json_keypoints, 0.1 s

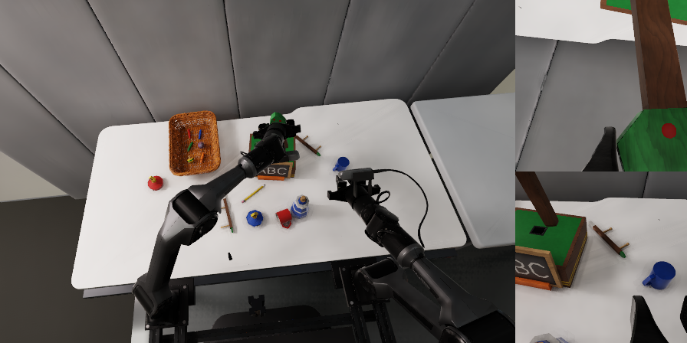R 274 -258 216, 84 6 -54, 5 -100 -3, 28. L 477 -86 230, 77 -21 -60, 8 97 -23, 60. Camera -80 21 982, 47 -3 -88, -9 -100 -1
{"right": {"points": [172.6, -265.2, 280.8, 272.3, -233.9, 217.1, 275.0, -282.2, 215.8]}, "left": {"points": [384.2, -61.0, 302.3, 480.0, -46.9, 220.9, 473.5, -124.9, 239.3]}}

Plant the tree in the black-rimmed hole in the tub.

{"right": {"points": [172.5, -265.2, 280.7, 272.2, -233.4, 217.0, 274.9, -282.6, 215.8]}, "left": {"points": [390.0, -59.1, 281.7, 492.3, -39.6, 213.2, 483.7, -106.1, 214.3]}}
